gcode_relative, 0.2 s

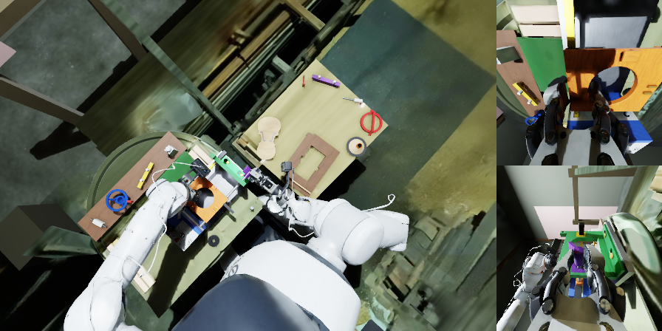R 269 -220 148, 100 7 5, 6 -1 -100, 18. L 393 -16 154, 1 -17 -99, -100 0 -1, 39. Camera 231 -151 1132, 7 -8 -99, -73 -68 0

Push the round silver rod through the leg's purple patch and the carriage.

T1 G91 G1 X0.1 Y6.6 Z0.1 A0.1 B1.0 C0.0 S0.0
T2 G91 G1 X0.0 Y0.0 Z0.0 A0.0 B0.0 C0.0 S0.0
